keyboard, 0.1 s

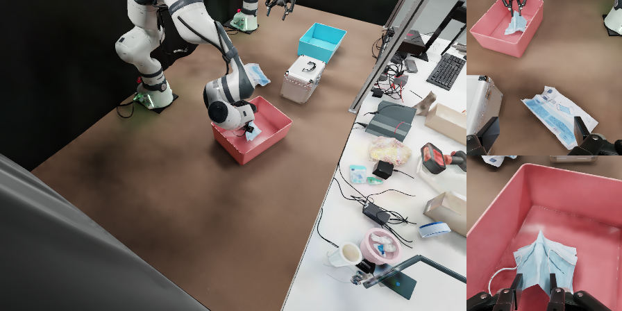R 64 775 710, 30 79 54, 86 1 -50, 35. L 234 529 1274, -31 79 -53, -86 0 51, 88. Camera 865, 1 82 57, 100 -2 0

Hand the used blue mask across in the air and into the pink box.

R> f1 x34
